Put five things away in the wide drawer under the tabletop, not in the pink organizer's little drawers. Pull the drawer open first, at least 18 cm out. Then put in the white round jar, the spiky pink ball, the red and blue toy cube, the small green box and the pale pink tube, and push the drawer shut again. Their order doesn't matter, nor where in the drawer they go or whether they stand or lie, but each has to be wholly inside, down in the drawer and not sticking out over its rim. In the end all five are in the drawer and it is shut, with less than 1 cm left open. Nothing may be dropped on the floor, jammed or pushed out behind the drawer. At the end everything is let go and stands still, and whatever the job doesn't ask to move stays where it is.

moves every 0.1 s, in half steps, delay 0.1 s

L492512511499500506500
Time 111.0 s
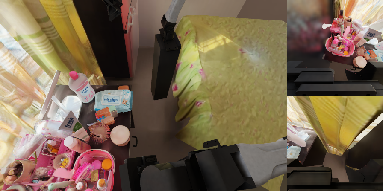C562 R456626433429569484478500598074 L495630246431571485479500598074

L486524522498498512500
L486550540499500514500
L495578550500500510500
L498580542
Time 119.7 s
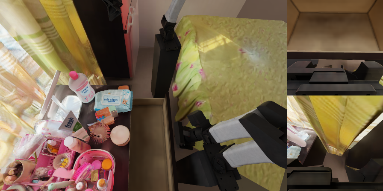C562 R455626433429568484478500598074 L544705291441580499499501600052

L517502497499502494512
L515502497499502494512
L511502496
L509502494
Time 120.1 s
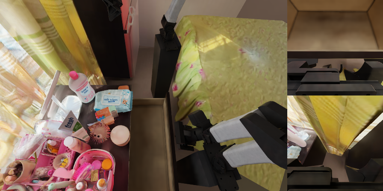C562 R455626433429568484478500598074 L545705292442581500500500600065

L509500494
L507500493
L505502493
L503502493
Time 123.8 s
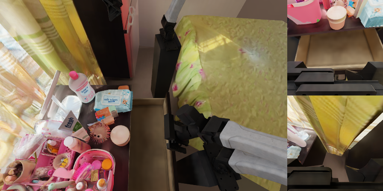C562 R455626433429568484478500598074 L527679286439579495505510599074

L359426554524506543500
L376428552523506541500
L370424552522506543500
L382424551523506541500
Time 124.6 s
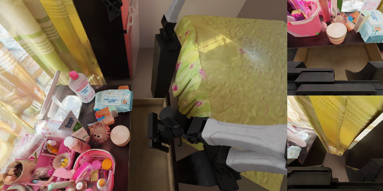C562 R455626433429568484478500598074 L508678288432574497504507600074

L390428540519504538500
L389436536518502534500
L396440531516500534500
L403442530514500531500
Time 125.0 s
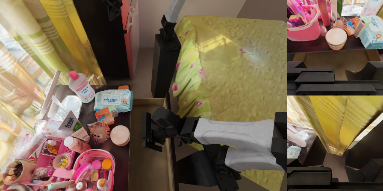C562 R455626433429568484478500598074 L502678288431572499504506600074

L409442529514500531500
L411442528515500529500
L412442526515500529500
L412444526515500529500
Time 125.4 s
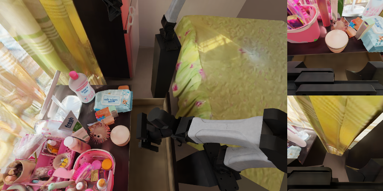C562 R455626433429568484478500598074 L500679288431573498503506600074

L412444526514500531500
L417442527514500531500
L423440528514500531500
L425436528514500531500
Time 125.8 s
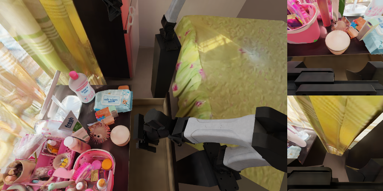C562 R455626433429568484478500598074 L498681288432573497503506600074

L425436528514500531500
L427438529514500531500
L430440527512500531500
L436444524513500529500
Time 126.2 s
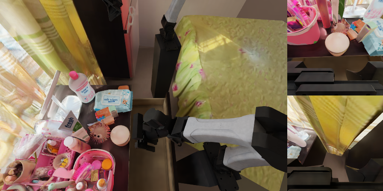C562 R455626433429568484478500598074 L494678289429571499502504600074

L452458517510500522500
L469474512507500516500
L482484509504502509500
L491492506503502507500
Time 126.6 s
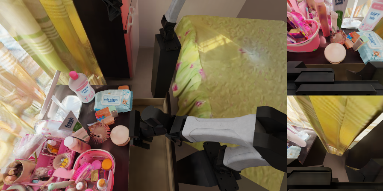C562 R455626433429568484478500598074 L489674291424565501502501600074

L495496503
hold
L502504498
L505506497
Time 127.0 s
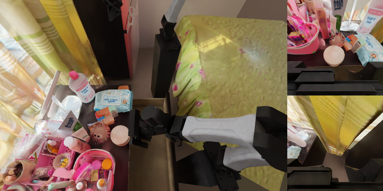C562 R455626433429568484478500598074 L488672292422562502503500600074

L505506497
L505506497
L505506497
L505506497
L505506497
L505506497
L490508498
L475512501
L463516501500498500500
L452504505
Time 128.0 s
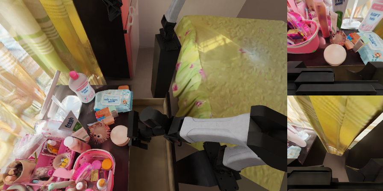C562 R455626433429568484478500598074 L487676291424565501502501600074

L449488509504498509500
L451480511504500509500
L455480510504500509500
L460484509503500507500
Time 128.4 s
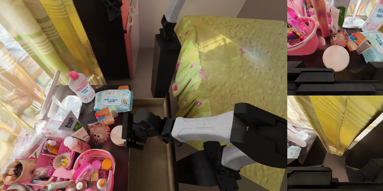C562 R455626433429568484478500598074 L482678291424565500501501600074

L468488506503500507500
L470488507
L468486506503500507500
L464484507501500506500
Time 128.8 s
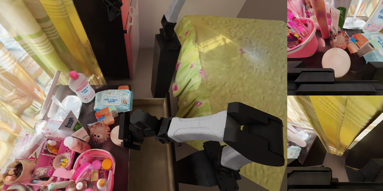C562 R455626433429568484478500598074 L480680290424565500501501600074

L468482508503500507500
L474480507503500507500
L480482506
L482482507
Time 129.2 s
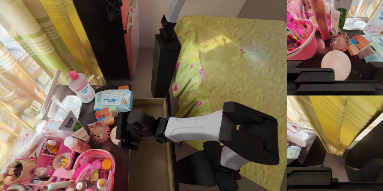C562 R455626433429568484478500598074 L478679291424565500501501600074

L482484507
L483484505
L487486506
L491490502
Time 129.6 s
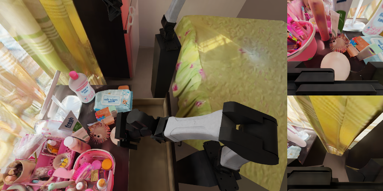C562 R455626433429568484478500598074 L476678291423564501501500600074

L496496501
L498496500
L498496500
L498496500
hold
L498496502
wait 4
L500498500500500500492
L500498500500500500492
L500498500500500500492
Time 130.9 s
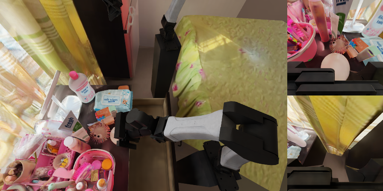C562 R455626433429568484478500598074 L476678291423563501501500600073

hold
hold
L508484500498502498490
L516470499497504493490
L527456499497516495490
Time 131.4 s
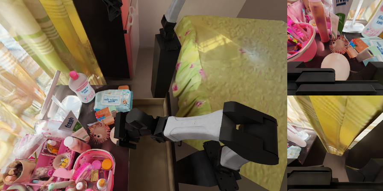C562 R455626433429568484478500598074 L476678291423564501501500600072

L536442501498526500490
L551440498499540504490
L569456491499548504490
L593488481496556497490
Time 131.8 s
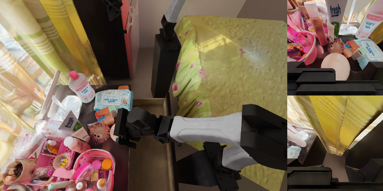C562 R455626433429568484478500598074 L478667291421561512515500599072

L604510477495562493490
L603518481493566493490
L603520485495568495490
L596520490494570499490
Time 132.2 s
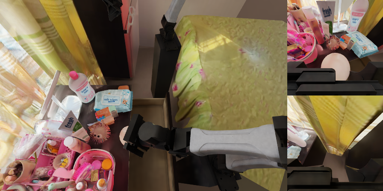C562 R455626433429568484478500598074 L490666285427561530539501592072

L593522491496570499490
L581528491496570501490
L574532494495570503490
L562552494495568503490
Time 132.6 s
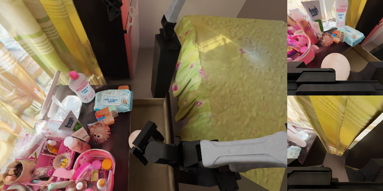C562 R455626433429568484478500598074 L497667280436560548563505578072

L552570494497568504490
L542594494498562498490
L536606495499556494490
L526588501501550496490
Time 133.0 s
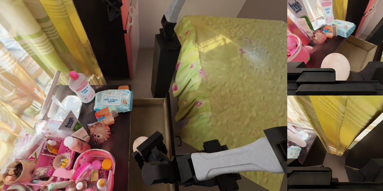C562 R455626433429568484478500598074 L500677275448561560579507561072

L510572500504544501490
L498564498504540503490
L499562496506534501490
L508562500504526499490
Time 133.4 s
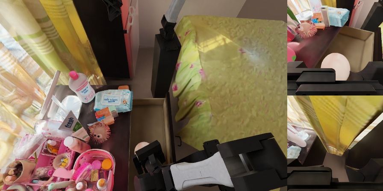C562 R455626433429568484478500598074 L498692272463563568590506543072

L513556505507520497490
L515548507507514495490
L511538508507510495490
L513528509507506495490
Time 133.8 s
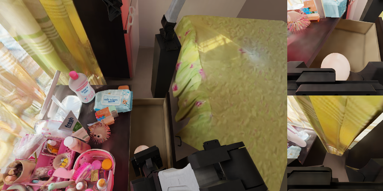C562 R455626433429568484478500598074 L498700271468564570593505538072

L514522511509504496490
L514520511509502496490
L512520510509502498490
L510516510509502498490
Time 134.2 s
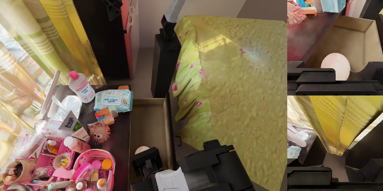C562 R455626433429568484478500598074 L500705271471564571593502537072

L508516510509502498490
L508514510509500498490
L508508512506500499490
L510504512506500499490
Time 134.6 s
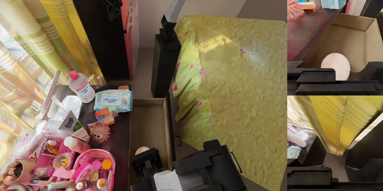C562 R455626433429568484478500598074 L499707271471564571593501537072

L510500512506500499490
L514502513507502497490
L516502513507502495490
L518502514507500495490
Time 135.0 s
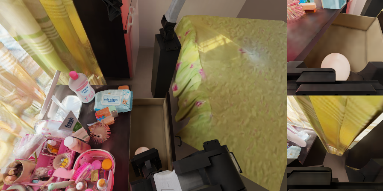C562 R455626433429568484478500598074 L499707271470564571593503536072

L518502514507500495490
L516502511507500495490
L517504509505500495490
L513504507
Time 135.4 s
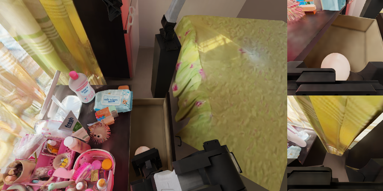C562 R455626433429568484478500598074 L499707272471562572593502536072

L511504504
L506502501
hold
hold
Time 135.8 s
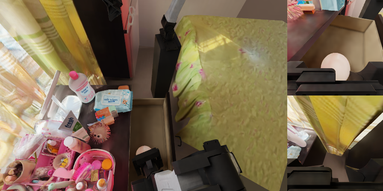C562 R455626433429568484478500598074 L500707272472562573593500536072

hold
L502500500500500500514
hold
hold
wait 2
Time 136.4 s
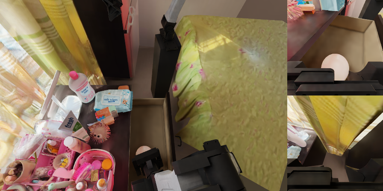C562 R455626433429568484478500598074 L500707272472562573593500536074

hold
L516482493501502496500
L529464485503504493500
L531430486505502493500
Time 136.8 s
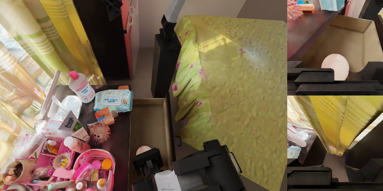C562 R455626433429568484478500598074 L503707272473562574593497536074

L520398490506502499500
L503374505508502510492
L499370518513502515492
L494374533515500515483
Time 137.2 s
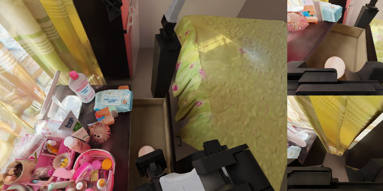C562 R455626433429568484478500598074 L503691272471557577593499537063

L493378549518500512487
L486386564519502508492
L483394580520504504507
L466406583518504499500
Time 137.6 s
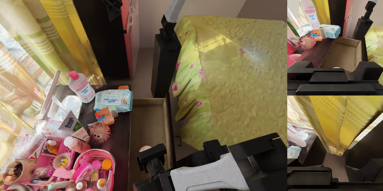C562 R455626433429568484478500598074 L501675280468548582593502536052

L442408579516502501500
L415416563511500506500
L402424555508498510500
L412444542505498507500
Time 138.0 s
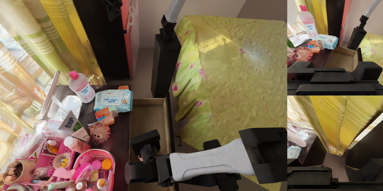C562 R455626433429568484478500598074 L495666291472543586595497533050

L416468537504498503500
L414478536
L417482531501496504500
L415482530498496508500
